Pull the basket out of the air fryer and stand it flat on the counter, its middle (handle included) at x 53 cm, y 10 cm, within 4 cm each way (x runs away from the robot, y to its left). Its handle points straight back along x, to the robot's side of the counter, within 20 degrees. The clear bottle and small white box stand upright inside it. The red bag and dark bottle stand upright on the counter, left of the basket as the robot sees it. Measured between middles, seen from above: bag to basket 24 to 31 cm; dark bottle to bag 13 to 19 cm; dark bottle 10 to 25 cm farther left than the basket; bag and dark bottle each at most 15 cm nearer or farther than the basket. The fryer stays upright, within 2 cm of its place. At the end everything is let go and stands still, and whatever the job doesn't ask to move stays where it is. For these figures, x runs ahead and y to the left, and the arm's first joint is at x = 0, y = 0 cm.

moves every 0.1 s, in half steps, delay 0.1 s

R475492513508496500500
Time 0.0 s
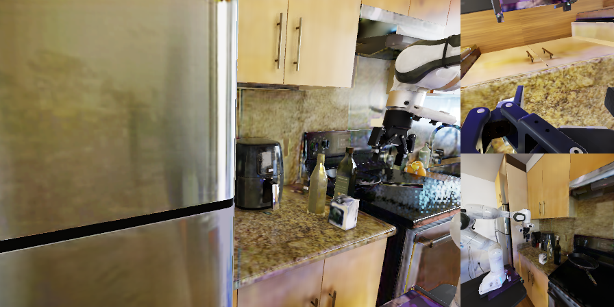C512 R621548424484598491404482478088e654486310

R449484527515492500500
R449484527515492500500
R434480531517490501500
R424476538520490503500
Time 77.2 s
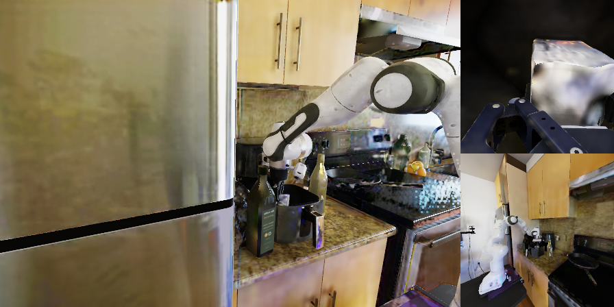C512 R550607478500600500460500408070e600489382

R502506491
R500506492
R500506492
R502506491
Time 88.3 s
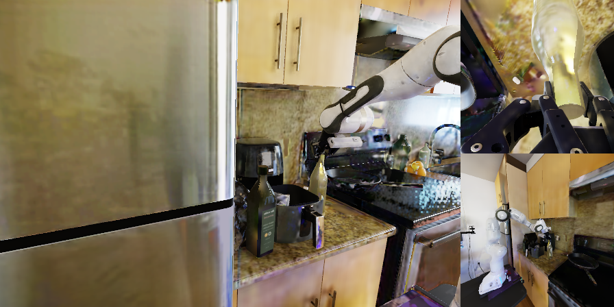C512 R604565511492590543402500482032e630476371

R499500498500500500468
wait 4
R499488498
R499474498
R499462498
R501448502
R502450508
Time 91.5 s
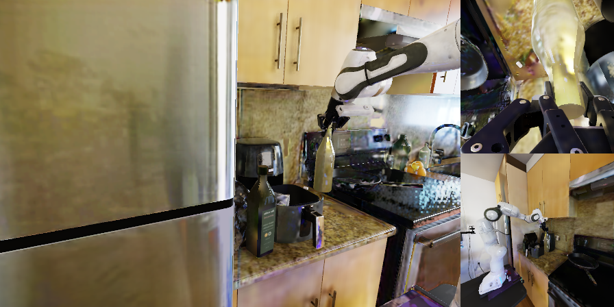C512 R601529496493590544402500483032e644474354

R421430421
R424452430
R428468437
R451486460
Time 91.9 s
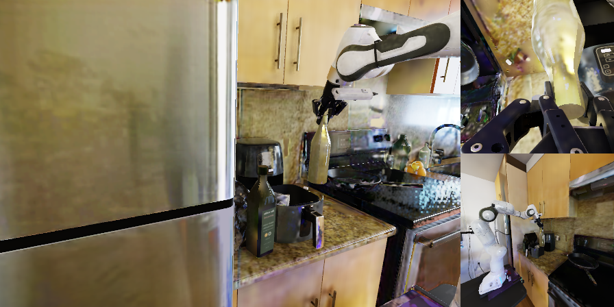C512 R590518484492590544402500483032e647474347

R449494458
R443500454
R440502451
R437512445
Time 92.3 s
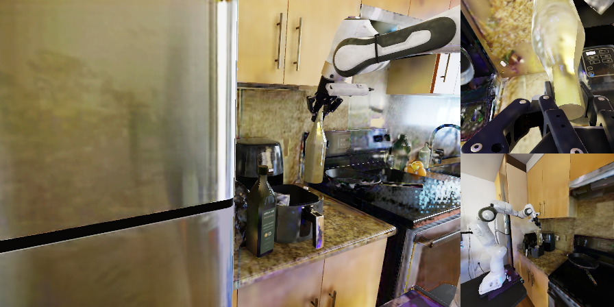C512 R583516478493590544401500483032e647474345

R438522443498498501490
R448540450
R457554458
R471578473
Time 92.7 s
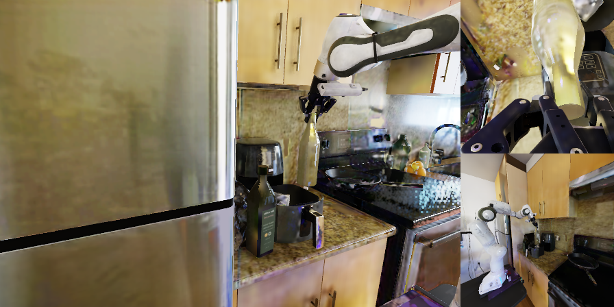C512 R575519471494590543401501484032e647474343

R481594483
R485576492
R490580493
R493584496
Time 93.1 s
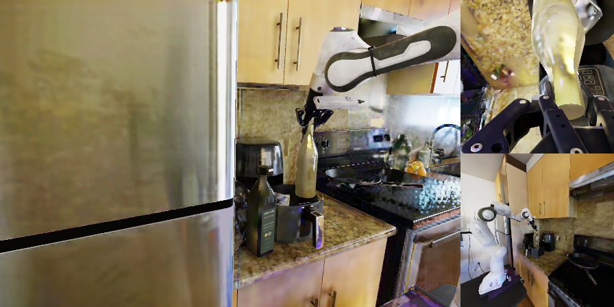C512 R573530469495590542401502484032e647474343

R493578498502496506490
R496590499
R496596501
R497586503
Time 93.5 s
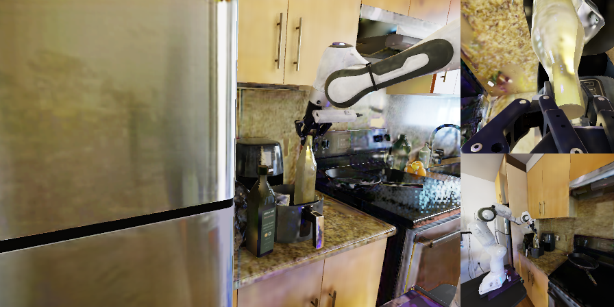C512 R573541469494590542401501484032e647474343

R495588504
R493582504
R493576504
R493556504
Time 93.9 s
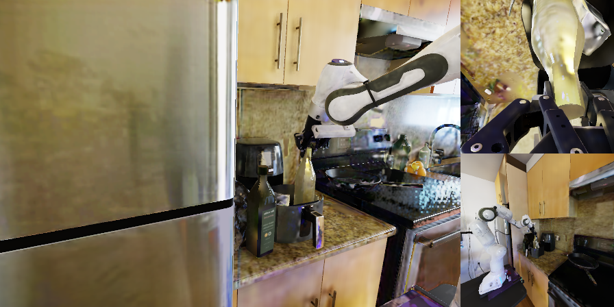C512 R573552469494590542401501483032e646474344

R495548504
R495540505
R495538505
R495536504
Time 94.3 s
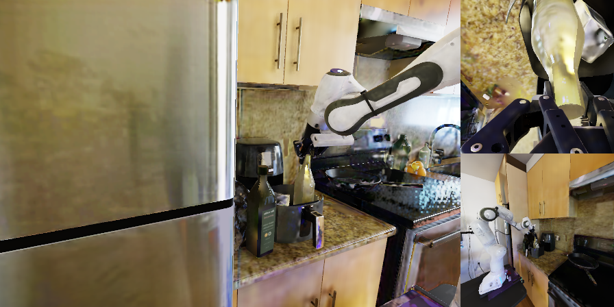C512 R573557469494590542401501483032e644474346

R495534504
R495532504
R497532503
R497532503
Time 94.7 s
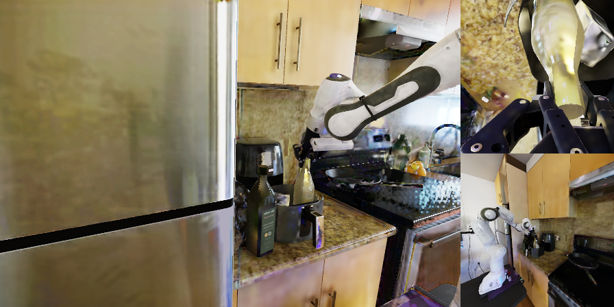C512 R573561469494590542401501483032e643474346

R497530503
R497524503
R495518504
R495514504
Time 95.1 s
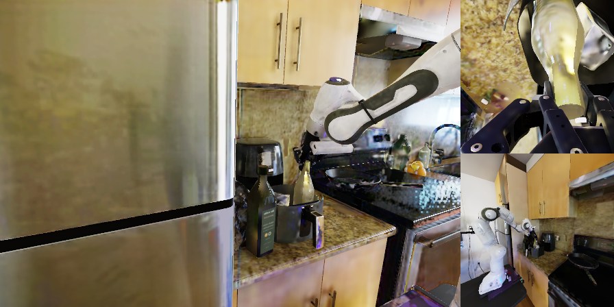C512 R573563469494590542401501483032e643474347

R497512503
R497512503
R497512503
R496510501
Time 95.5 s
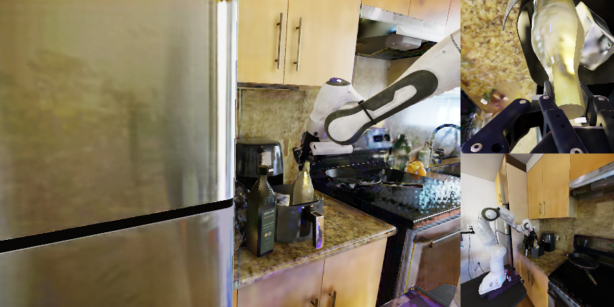C512 R573563469493590543401500483032e643474347

R498508501
R498504501
hold
hold
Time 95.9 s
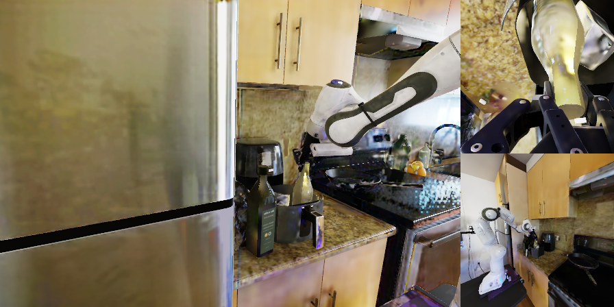C512 R573564469492590543401499483032e642473348

R497502497499500498526
R497502497499500498526
R497502497499500498526
R501504496498500499519
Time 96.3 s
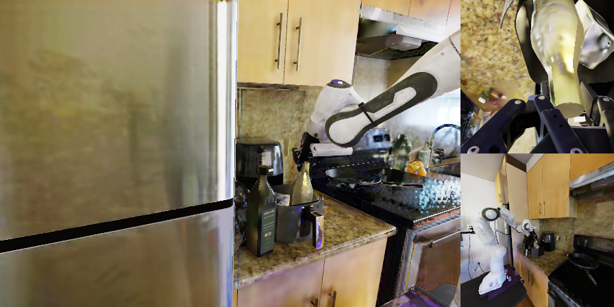C512 R572564470492589544402500482049e642474348

R501506496498502499509
R503506495
R503506495
R503506495
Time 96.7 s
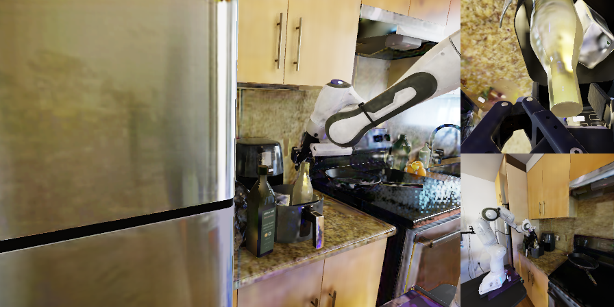C512 R572564470492589544402500482058e642474348

R503506495
R503506495
R501504498
hold
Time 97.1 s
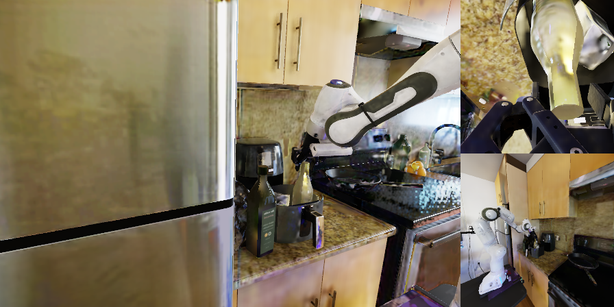C512 R572564469492590543401500483058e642474348

hold
R502470485500500500517
R504440472500500500517
R503406458501492502527
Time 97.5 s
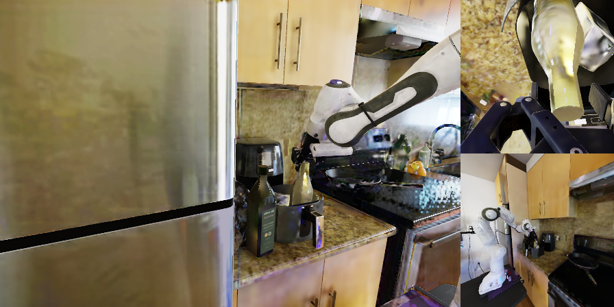C512 R573563468493590543401501483070e644474346

R502382448501484502518
R496384449501468504510
R491394455501456504500
R489408462501448504500
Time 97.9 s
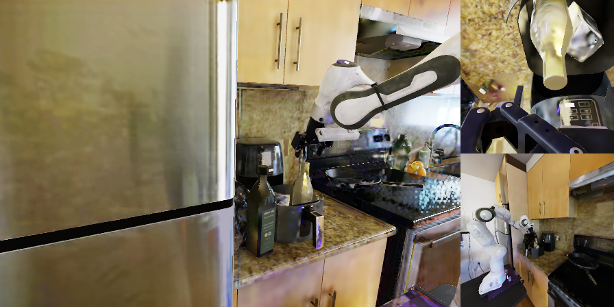C512 R572547462489589544403501474088e652476340

R487416468499444502500
R485418469499440502500
R482416472499438504500
R482416472499438504500
